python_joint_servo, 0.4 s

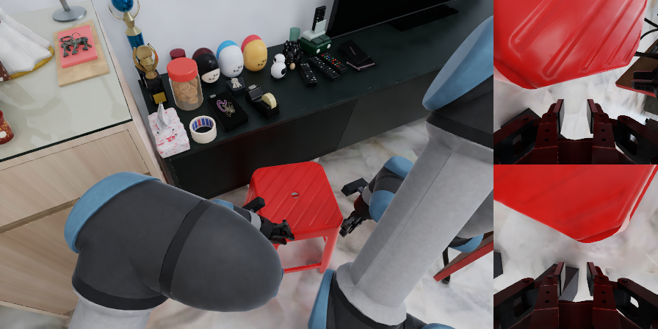R joints -239 -58 138 -153 -84 -64, 299 -442 26, -6 30 -95, 6 -95 -31, 26. L joints -231 -32 109 -190 -130 -42, 368 -247 30, -31 -64 -70, -18 -68 71, 27. Camera 155 8 859, 52 -28 -81, -47 -88 0
right.servo_j([-4.178, -1.007, 2.407, -2.673, -1.463, -1.116])
right.gripper.move(0.026)
left.servo_j([-4.029, -0.558, 1.894, -3.311, -2.272, -0.729])
left.gripper.move(0.027)

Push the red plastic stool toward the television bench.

right.servo_j([-4.191, -1.106, 2.422, -2.587, -1.467, -1.128])
right.gripper.move(0.085)
left.servo_j([-4.038, -0.631, 1.931, -3.271, -2.267, -0.733])
left.gripper.move(0.085)
